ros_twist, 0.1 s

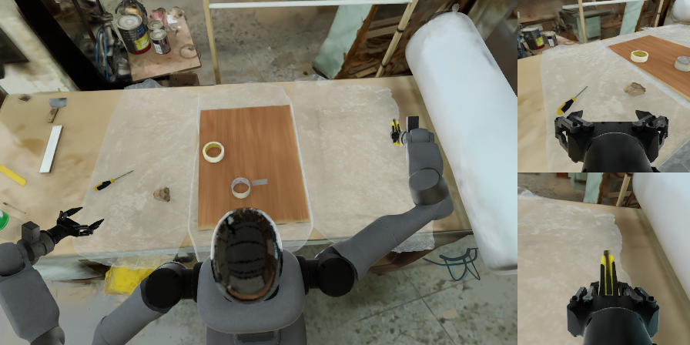R 655 -713 89, 66 -22 -72, -13 -97 18, 37. L 305 577 172, 71 -40 -57, -50 -86 -2, 102. Camera -144 -11 1209, 49 -3 -87, -6 -100 0

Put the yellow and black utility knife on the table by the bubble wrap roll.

right_twist: {linear: {x: -0.144, y: -0.261, z: 0.006}, angular: {x: -0.16, y: 0.08, z: -0.20}}
right_gripper: {position: 0.000}
left_twist: {linear: {x: 0.000, y: 0.000, z: 0.000}, angular: {x: 0.00, y: 0.00, z: 0.00}}
left_gripper: {position: 0.102}
